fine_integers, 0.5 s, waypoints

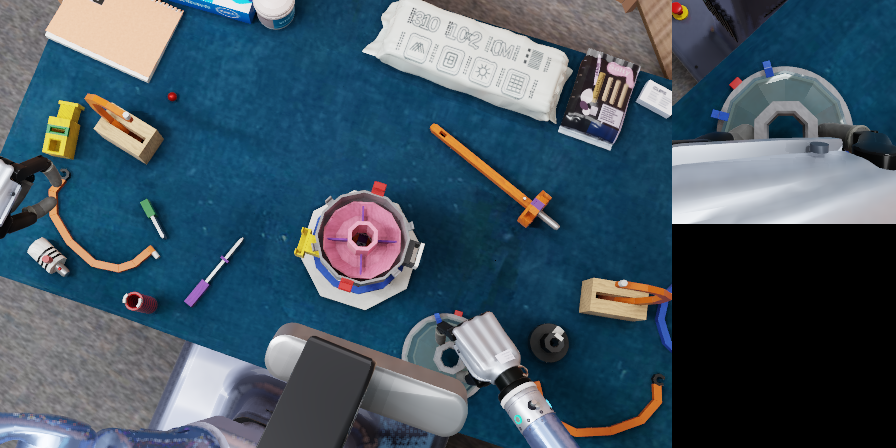R 277 -203 59, -37 33 -87, 67 74 0, 50, tips -23 72 136, -29 140 135, -29 84 76, -47 87 73, -63 88 64. L 287 420 310, 33 -65 -69, 91 3 40, 15, tips 32 90 131, 37 125 129, 36 85 76, 53 87 71, 71 91 66. Camera 214 -22 1363, 16 6 -99, 35 -94 0
27718,-20274,5876,-9468,-24696,-2537,5036,-2305,7230,13584,-2903,13954,13543,-2940,8351,7639,-4715,8668,7301,-6347,8818,6417,28737,41987,31034,17565,15470,-2587,1478,3154,8975,13072,3679,12468,12925,3585,8473,7645,5295,8679,7124,7051,9110,6563

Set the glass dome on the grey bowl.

28236,-19351,11292,-9319,-24682,-2380,79,-2305,7228,13584,-2902,13919,13538,-2940,8351,7639,-4715,8667,7301,-6347,8818,6417,28751,41977,31043,17550,15484,-2575,2000,3152,8990,13065,3676,12446,12916,3584,8473,7644,5295,8679,7124,7051,9110,6563
